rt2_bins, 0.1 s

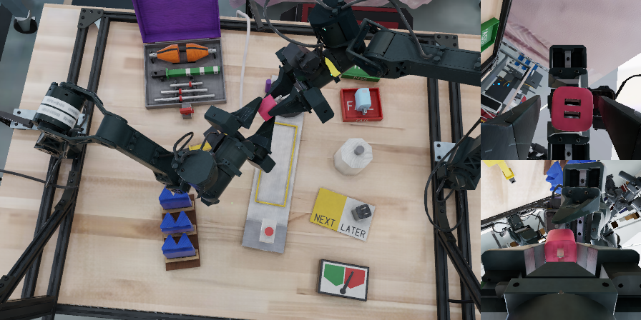R 57 -12 224, -54 77 -35, -81 -35 47, 33. L 47 1 218, 85 -51 8, 24 53 81, 53. Camera -258 27 964, 26 2 -97, 8 -100 0

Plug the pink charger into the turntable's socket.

0 128 128 128 128 128 128 166 128 127 128 128 128 128 92
